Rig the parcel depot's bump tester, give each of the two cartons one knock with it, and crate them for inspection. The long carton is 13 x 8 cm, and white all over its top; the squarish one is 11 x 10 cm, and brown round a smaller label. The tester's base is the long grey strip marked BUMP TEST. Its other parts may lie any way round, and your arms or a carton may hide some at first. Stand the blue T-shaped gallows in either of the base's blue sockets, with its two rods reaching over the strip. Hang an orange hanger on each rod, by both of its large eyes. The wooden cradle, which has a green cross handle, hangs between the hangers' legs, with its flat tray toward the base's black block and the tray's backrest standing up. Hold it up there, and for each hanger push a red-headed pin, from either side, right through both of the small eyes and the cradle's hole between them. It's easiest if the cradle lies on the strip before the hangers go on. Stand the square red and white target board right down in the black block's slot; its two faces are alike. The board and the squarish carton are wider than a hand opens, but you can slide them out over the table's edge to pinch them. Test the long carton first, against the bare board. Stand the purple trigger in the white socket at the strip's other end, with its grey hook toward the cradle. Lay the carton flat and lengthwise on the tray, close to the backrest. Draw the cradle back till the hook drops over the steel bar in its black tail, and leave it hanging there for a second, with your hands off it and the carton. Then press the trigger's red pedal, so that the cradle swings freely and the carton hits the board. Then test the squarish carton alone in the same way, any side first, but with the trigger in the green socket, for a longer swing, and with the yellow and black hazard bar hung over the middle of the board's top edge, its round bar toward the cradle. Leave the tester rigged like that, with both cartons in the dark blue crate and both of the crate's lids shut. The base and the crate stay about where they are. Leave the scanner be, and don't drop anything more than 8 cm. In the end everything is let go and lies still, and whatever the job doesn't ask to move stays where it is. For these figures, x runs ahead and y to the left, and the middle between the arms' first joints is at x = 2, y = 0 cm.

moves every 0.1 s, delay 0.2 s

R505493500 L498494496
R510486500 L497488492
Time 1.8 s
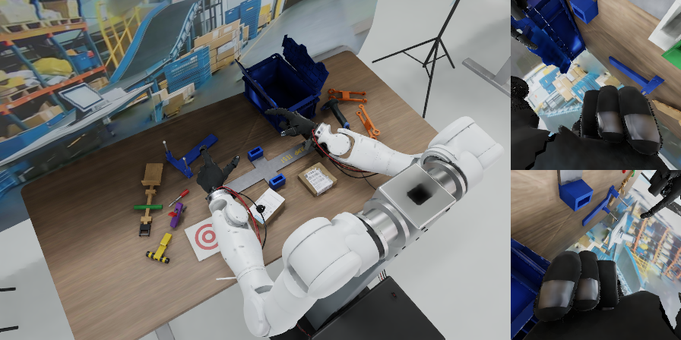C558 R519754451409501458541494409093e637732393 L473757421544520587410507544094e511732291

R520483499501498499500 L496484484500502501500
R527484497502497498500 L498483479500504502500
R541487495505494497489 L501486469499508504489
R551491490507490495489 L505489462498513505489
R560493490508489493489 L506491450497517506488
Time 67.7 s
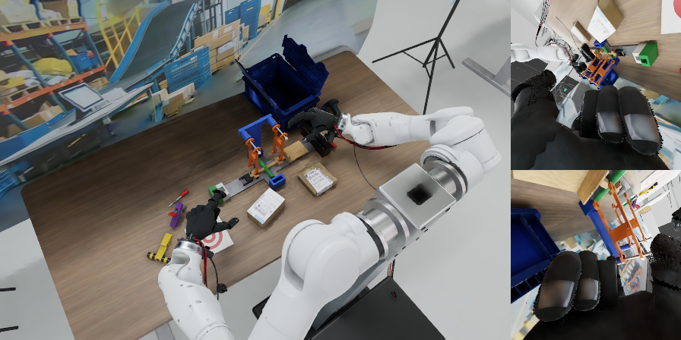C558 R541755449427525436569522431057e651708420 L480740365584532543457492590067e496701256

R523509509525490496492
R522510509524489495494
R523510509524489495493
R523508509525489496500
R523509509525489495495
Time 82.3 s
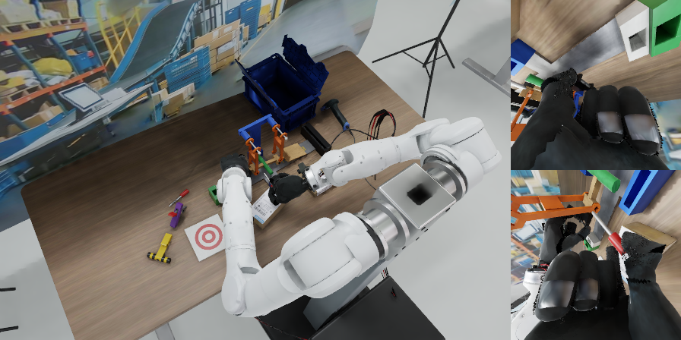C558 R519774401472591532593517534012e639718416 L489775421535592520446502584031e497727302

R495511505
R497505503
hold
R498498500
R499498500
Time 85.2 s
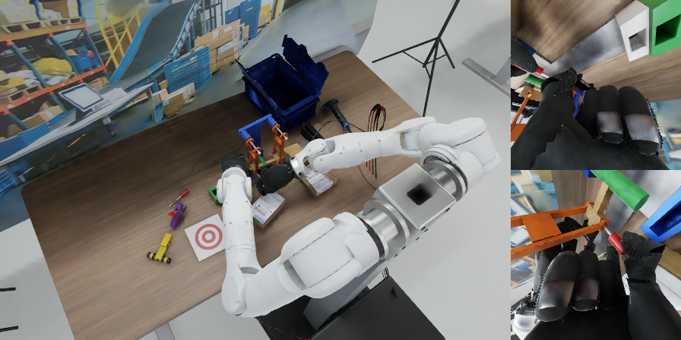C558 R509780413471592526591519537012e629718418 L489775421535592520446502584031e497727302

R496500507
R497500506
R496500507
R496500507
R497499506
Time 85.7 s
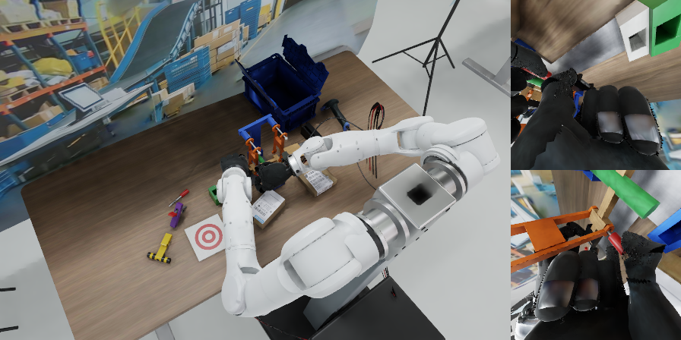C558 R507780415471592526591519537012e627718419 L489775421535592520446502584031e497727302

R498500503
R499500502
hold
hold
R500500501500500500517
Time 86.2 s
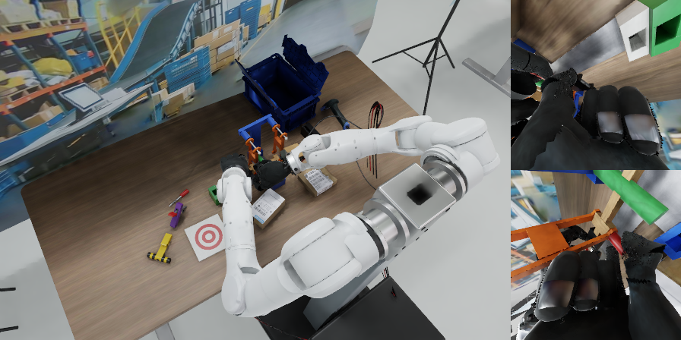C558 R506780417471592526591519537012e626718419 L489775421535592520446502584031e497727302

R500500501500500500517
R500500501500500500508
hold
hold
hold
hold
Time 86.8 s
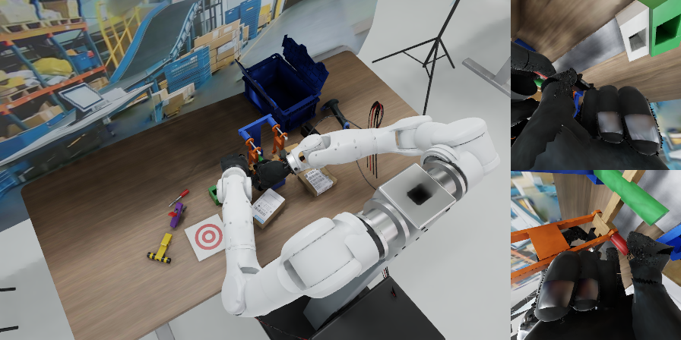C558 R506780417471592526591519537021e625718419 L489775421535592520446502584031e497727302

R501497499
R501495498
R505485492
R508475487
R509470483
R509471483
R505483489
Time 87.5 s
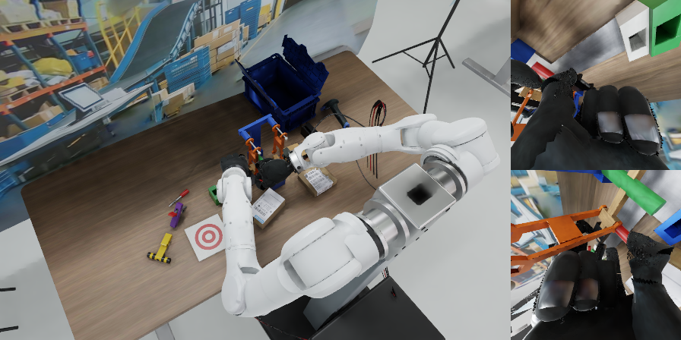C558 R508774415471592526591518536021e629717420 L489775421535592520446502584031e497727302

R502495495
R502501499
hold
hold
hold
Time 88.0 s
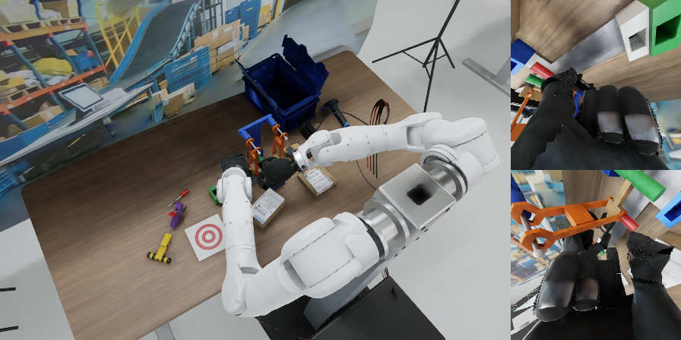C558 R510767411471592526591519537021e632716420 L489775421535592520446502584031e497727302

hold
hold
hold
L500501500
L500502500
hold
hold
L500501500500500500529
L500501500500500500529
L500501500500500500515
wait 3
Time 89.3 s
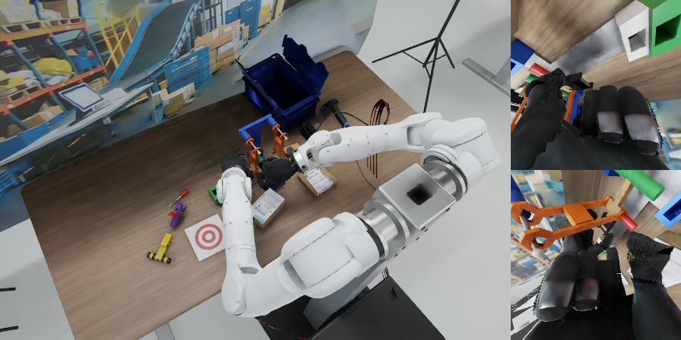C558 R510767411471592526591519537021e632716420 L489776421535592520446502584053e497727302

hold
L499497499
L499495499
L495483497
L491472494
L488466494
L489465495
L492478497
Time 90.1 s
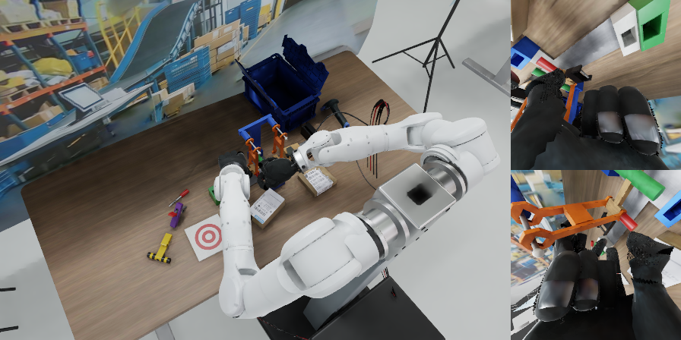C558 R510767411471592526591519537021e632716420 L488769419535591519447503584053e495726300

L496491500
hold
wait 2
R505499499497501500500 L494501498499499502500
R511497499495502501500 L490502498498498504500
R525493499489504502512 L478506497494496510493
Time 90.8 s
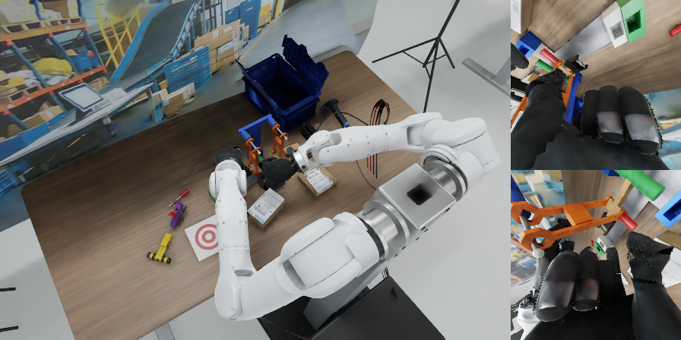C558 R510767411471592525591519536021e634715420 L485762418534592520446502584053e493725300

R537490496483506502512 L469510495491495514493
R549488497479508502516 L461512494489494518492
R555485495476509502512 L455514494488493520494
R558486496476510502517 L454514494487493521494
R558486495476509503513 L454514494486493521500
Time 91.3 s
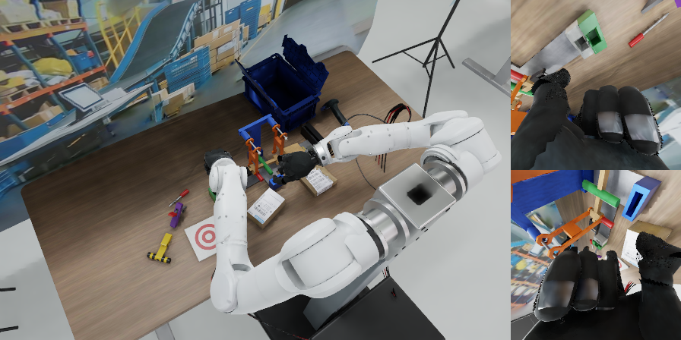C558 R528762409469595500593530519039e651709418 L470766415510599508439499579044e490723303

R556487499476509502514 L458514496488494519500
R553487504476510501510 L460514496489494518500
R548487512476509502509 L467512496490494516500
R544488518476509502506 L473510497491495513500
R540490528476510501500 L482512498494497508500
